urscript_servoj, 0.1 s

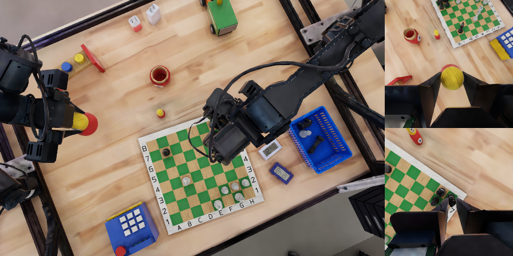R joints 17 110 79 -56 14 77, -64 -103 67, 22 13 -97, 48 -88 -1, 14. L joints 30 72 56 -61 21 57, 68 222 146, -21 -36 -91, -87 50 0, 40. Camera -115 16 704, 10 -5 -99, -42 -91 0
servoj([0.2912, 1.9145, 1.3721, -0.9755, 0.2406, 1.3487]) # right
rq_move(210) # right
servoj([0.5233, 1.2614, 0.9781, -1.0655, 0.3626, 0.9962]) # left
rq_move(128) # left

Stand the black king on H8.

servoj([0.2917, 1.9135, 1.3704, -0.9740, 0.2414, 1.3487]) # right
rq_move(252) # right
rq_move(171) # left
